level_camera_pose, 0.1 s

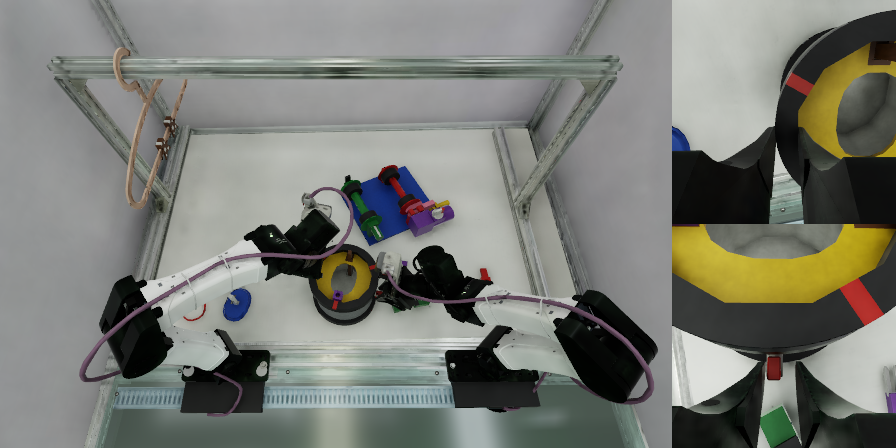R 73 903 334, -84 50 22, 25 0 97, 26. L -84 828 372, 14 86 48, 97 -1 -25, 17. Camera 969, -3 86 51, 100 4 0
R518726333416550522525500597026 L479707343514586548597499475017

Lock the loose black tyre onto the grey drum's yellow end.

L478709344513587548597499475003
